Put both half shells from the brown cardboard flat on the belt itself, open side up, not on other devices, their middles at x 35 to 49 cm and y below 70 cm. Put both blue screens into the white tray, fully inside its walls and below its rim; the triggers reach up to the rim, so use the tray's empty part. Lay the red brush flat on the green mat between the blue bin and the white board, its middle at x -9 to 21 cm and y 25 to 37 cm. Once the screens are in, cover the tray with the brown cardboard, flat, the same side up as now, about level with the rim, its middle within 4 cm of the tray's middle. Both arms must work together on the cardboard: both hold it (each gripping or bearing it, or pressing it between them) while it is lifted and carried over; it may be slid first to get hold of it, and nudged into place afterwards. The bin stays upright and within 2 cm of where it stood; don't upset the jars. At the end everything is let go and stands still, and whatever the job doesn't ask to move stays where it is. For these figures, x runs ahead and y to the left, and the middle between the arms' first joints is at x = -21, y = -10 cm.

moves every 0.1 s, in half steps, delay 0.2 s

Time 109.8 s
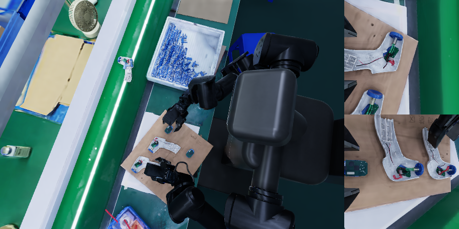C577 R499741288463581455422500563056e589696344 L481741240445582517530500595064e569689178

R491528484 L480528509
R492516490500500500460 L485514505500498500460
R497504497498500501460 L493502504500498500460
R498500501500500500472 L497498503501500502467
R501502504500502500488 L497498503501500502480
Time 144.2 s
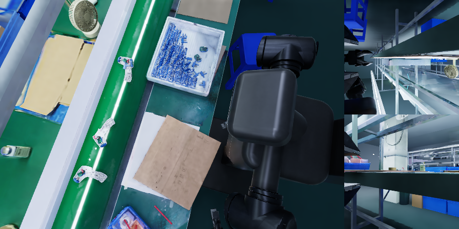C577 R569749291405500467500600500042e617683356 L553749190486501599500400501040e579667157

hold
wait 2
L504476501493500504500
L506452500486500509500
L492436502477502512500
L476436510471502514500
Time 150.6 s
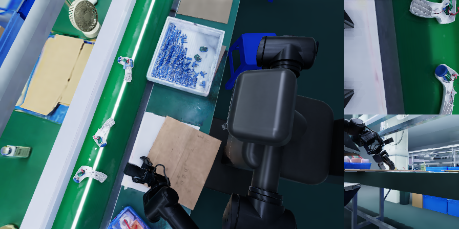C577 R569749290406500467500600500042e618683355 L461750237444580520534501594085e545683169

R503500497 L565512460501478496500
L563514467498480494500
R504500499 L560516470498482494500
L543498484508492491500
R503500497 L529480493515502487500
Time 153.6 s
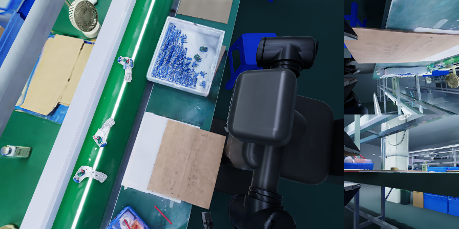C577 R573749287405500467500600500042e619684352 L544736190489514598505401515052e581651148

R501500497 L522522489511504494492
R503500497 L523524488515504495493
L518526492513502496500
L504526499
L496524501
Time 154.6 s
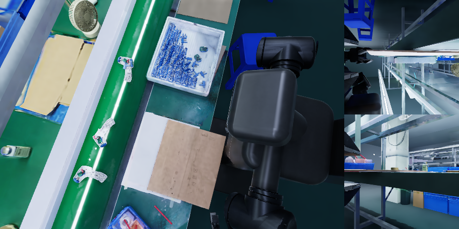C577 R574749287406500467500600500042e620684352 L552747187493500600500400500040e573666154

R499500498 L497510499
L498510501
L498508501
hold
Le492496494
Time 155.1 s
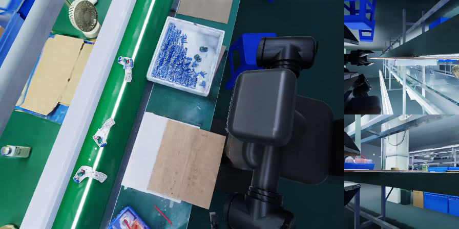C577 R574749286405500467500600500042e620684352 L552749187493500600500400500040e571668155

Le492494494
hold
hold
hold
hold
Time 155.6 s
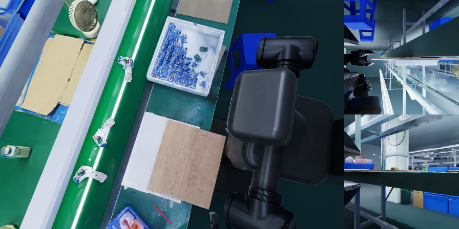C577 R574749286405500467500600500042e620684352 L552749187494500600500400500040e570668155

hold
hold
hold
L482500508498494501500
L463500516498486501500
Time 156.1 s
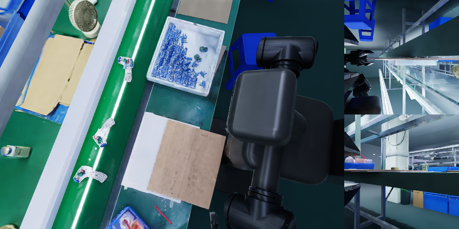C577 R574749286405500467500600500042e620684352 L551749187493500600500400500040e571668155

L466496530502488499492
L476498542502494499492
L485498545503498501488
L492496540503498501492
L500496525502498499469
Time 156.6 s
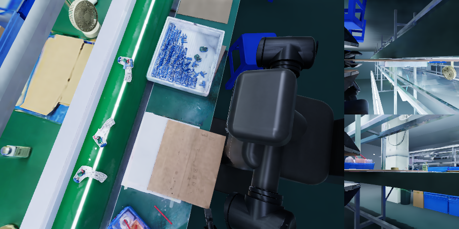C577 R574749286405500467500600500042e620684352 L544750194486501599500400501031e571668154

L503496510502500499472
L503498501500500500483e494496496
hold
hold
hold
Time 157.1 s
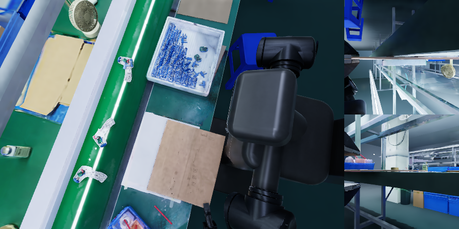C577 R574749286405500467500600500042e620684352 L544749197485500599501400500001e573667154

L514502512499494498499
L526500523499486498499
L534500527499484498499
L530500522499488498499
L523502518500490500499
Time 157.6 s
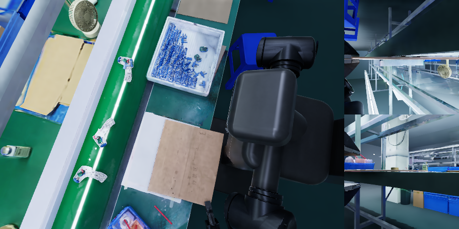C577 R574749286405500467500600500042e620684352 L548749201477500597500400500001e577666155

L514502512500492500499
L512500511499492498499
L511500509500494500499
L512502511500494500499
L512502511500494500499
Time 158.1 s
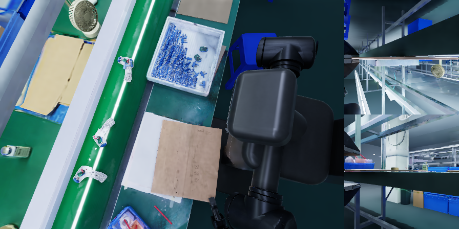C577 R574749286405500467500600500042e620684352 L551749205471500596500400500001e582665157

L512500511499494498499
L508500506
L503500501500498500515
L500502500498498501515
L500500500498498501511
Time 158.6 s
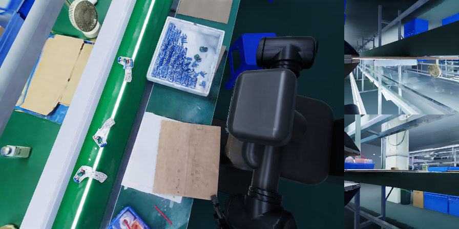C577 R574749286405500467500600500042e620684352 L553749206469500595500400500004e585665158

hold
hold
hold
hold
L500500500500506500500
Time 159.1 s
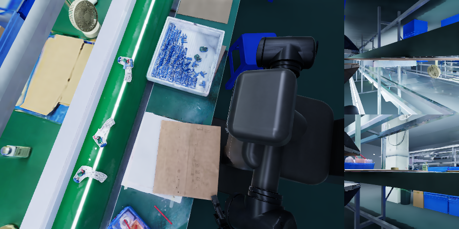C577 R574749286405500467500600500042e620684352 L553749206468500595500400500015e585665158

L502500499500514500500
L500500500502522499508
L498500501500526500508
L496502501500522500509
L498500501501518502505
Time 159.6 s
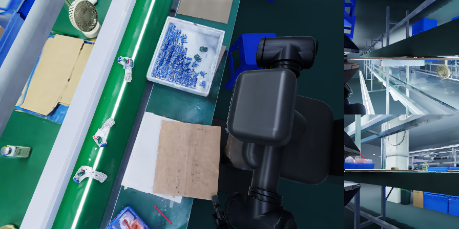C577 R574749286405500467500600500042e620684352 L554749206483500598500400500022e581665156

L498500501500510500500
hold
hold
hold
hold
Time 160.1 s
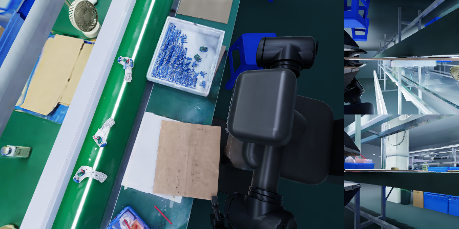C577 R574749286405500467500600500042e619684352 L554749206489500599500400500025e577665155

R484500497500500500493 L499502503
R467500494500500500493
R449496493498500501490 L501500502
R445496493499500503493
R451496493501500502492
R456498493501500502495 L503500501
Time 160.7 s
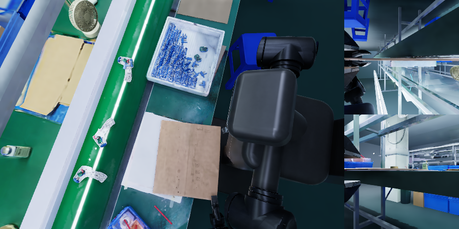C577 R566749285406500467500600500031e617685352 L553749207489500599500400500025e577666155

R473496496498500501471 L503500501500500500474
R489498499498500501473 L501500502500500500474
R498498501500500500484 L500500500500500500485
hold
hold
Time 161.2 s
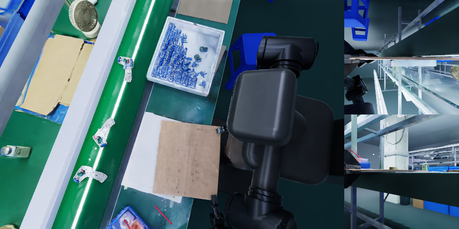C577 R561749284405500467500600500001e614686353 L553749207489500599500400500001e577665154

hold
R500488500 L500488500
R500474500 L500474500
R501456510e517478526 L501454508
R500444519e521470537 L502444518
R502446527 L504444524
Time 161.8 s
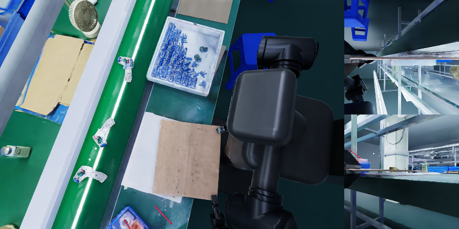C577 R560743285406500467500600500001e615684357 L553743208488501599500400501001e578660152

R502450527 L502448525
R501470516 L502470514
R502488506 L503488503
hold
hold
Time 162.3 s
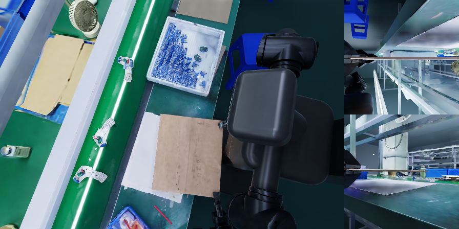C577 R561735289406500467500600500001e617679363 L554736212489501599499400500001e579653148

hold
R502486527 L498486526
R507474554499504503499 L500474552501502502499
R509480546 L502476544
R509482546 L502480546502502499499
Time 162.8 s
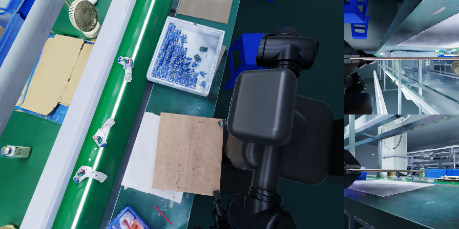C577 R561733294405499468500600499001e617676366 L553733217489501599500400501001e580652148

R507480559500502500499 L500480559
R508480563502504499499 L500478563502502499499
R510488564 L502486563502504499499
R510494570500504500499 L501492569
R507496567e507460527 L499494568
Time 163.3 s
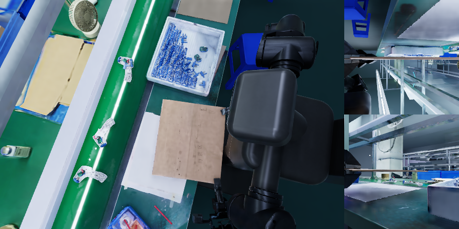C577 R564729308404500471500600499001e618667375 L554729231492501600499400501001e582652149

R507496565e506460525 L499496568501504502499
R513498572502504499499 L500498571
R511500566 L501498567
R510502562502502499499 L500498563502504499499
R508500565501502502499 L498498566
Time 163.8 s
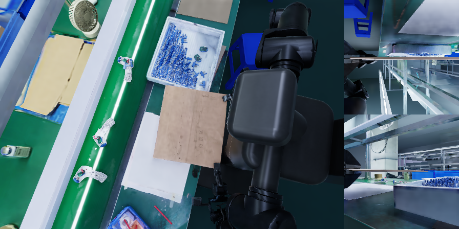C577 R566728324404500473500600499001e618658382 L554729248494501600500400501001e584659153

R510500568501504502499 L498498570e515538533
R508500569 L500498570503504501499e516540537
R507500567 L497498568
R507500567503502501499 L498498570
R507500567 L498498570500502500499
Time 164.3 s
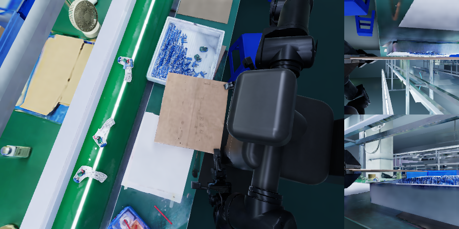C577 R569728341403500476500600499001e615652386 L555729264497500600500400500001e586667161

R507500567502502499499 L498498570500504500499
R507498567501502502499 L496496571
R507498567501504502499 L498496570503504501499
R507500567 L497498568
R507500567502502499499e504484505 L497500568501504502499
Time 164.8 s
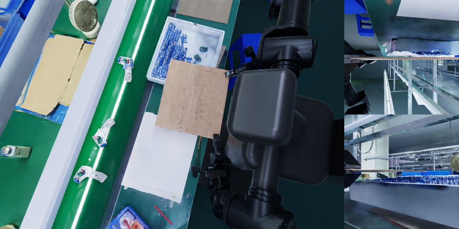C577 R571728357402500479500600499001e613647389 L555728281500500600499400500001e587676170

R507500567e503486503 L498500570
R513500567502504499499 L500500570502504499499
R513500567 L501498569502504499499
R509500566500504500499 L498498570
R507500567 L498498570501504502499
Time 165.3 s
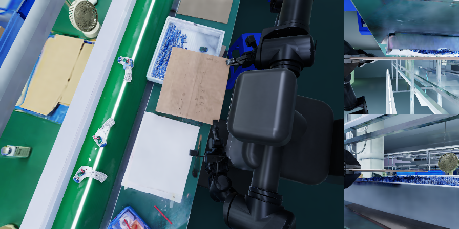C577 R574728374402500482500600499001e613644391 L555729298503500600500400500001e587684181

R505500568503502501499 L496498571
R505500568503502501499 L496498571500504500499
R507500567 L498498570
R507500565500504500499 L498500570503504501499e465526541
R507500567 L498500570e456526540
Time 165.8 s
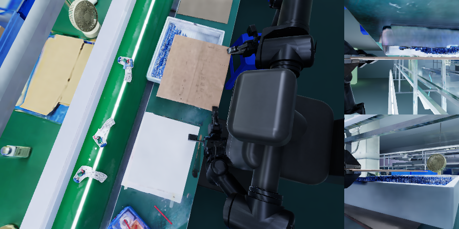C577 R576728390401500484500600499001e612645390 L555728315506501600499400501001e584691194

R507500565503504501499e515520487 L497500568501504502499
R507502565e516524484 L497498568500504500499
R513510553 L502508556
R509516541500504500499 L502516546e459516528
R503522528 L501522529e454514513
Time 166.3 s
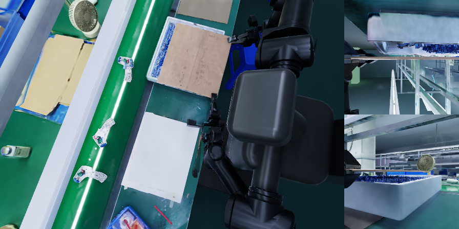C577 R578729407401500486501600499001e614651387 L556730332508500600499400500001e577696204

R502526518 L502528518
R499518509501500502533 L501518510501502502533
R497506505503500501533 L499506504501502502533
R499502503502500499525 L499500503501502502525
R500502500500502500508 L501498502500500500508
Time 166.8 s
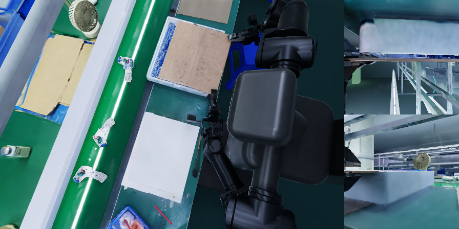C577 R579733410401500487500600500026e614659384 L556734336508500600500400500026e572697208

hold
hold
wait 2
R510502499 L512498498
R521502493 L523498493
R532504489 L538502488e499498477
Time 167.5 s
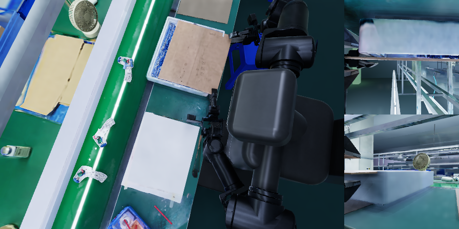C577 R579733410401499488499600500034e615659383 L556733336508500600500400500033e572697207

R538502488 L546504485e498498473
R536500495 L546506485
R532500496 L536502488
R517498501501502502466 L521502493500502500466
R508498504501502502466 L510502497500502500466
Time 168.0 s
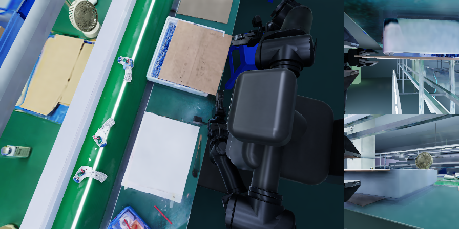C577 R587734407401500486500600499034e619661379 L565734333508500600500400500033e573697203

R500496506501502502478 L501502497500500500478
hold
L501504497
L501504497
hold
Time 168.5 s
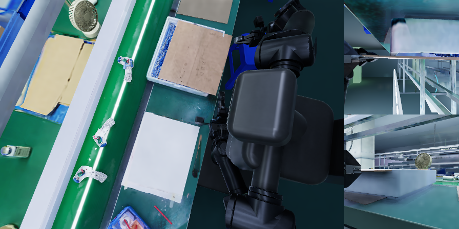C577 R588734407401500487500600499000e620663377 L566734333509500600500400500000e573696203

R489500504 L490502501
R479500507 L480500504
R470498510 L469500508e465508503
R466498511 L466500511e459510505
R466498511 L470502510
R466498511 L470500510
R470498510 L471500509
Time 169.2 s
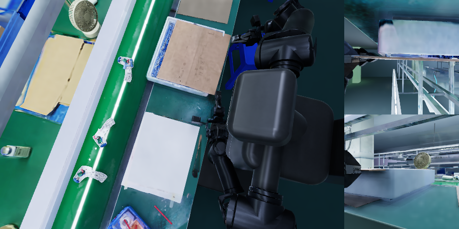C577 R582734409401500487500600499000e619662379 L561734334509500600499400500000e569698203

R471498507 L471498509
R494492502 L492490501501500502514e479502492
R514484498 L510484492501500502506e489498480
R537472496501500497523 L518470471500502500521
R544460500501500497523e535456503 L507456456500500500517
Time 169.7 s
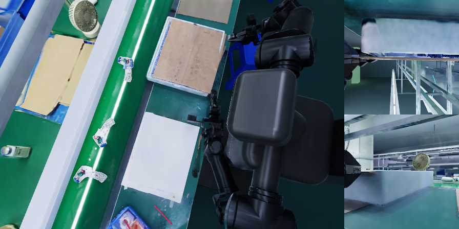C577 R578733410401499487499600499000e619659380 L558733334509500600500400500006e565698202

R546460500499498498535e532460502 L501456451500500500530
R542462505500502500522 L496460457500500500520
R524480503499500498513 L497476478500500500512
R511494501 L498492492
hold
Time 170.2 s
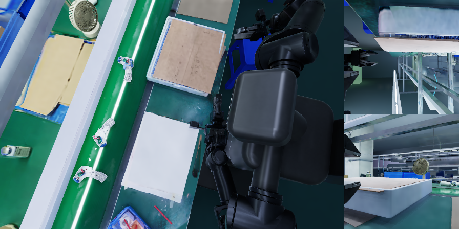C577 R587724411401500487500600500039e624652381 L558724325509500600500400500038e566695192

hold
hold
hold
hold
hold
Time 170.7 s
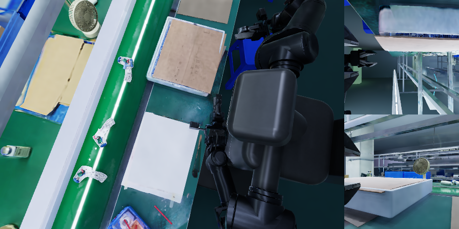C577 R587724411401500487500600500040e624651382 L558724325509500600500400500038e566695191

hold
hold
hold
hold
hold
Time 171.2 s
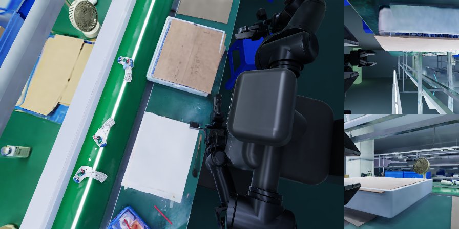C577 R587724411401500487500600500040e624651382 L558724325509500600500400500038e566695191

hold
hold
hold
hold
hold
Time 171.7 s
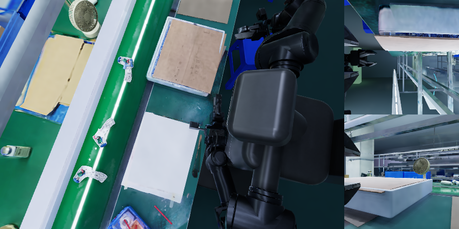C577 R587724411401500487500600500040e624651382 L558724325509500600500400500038e566695191

done
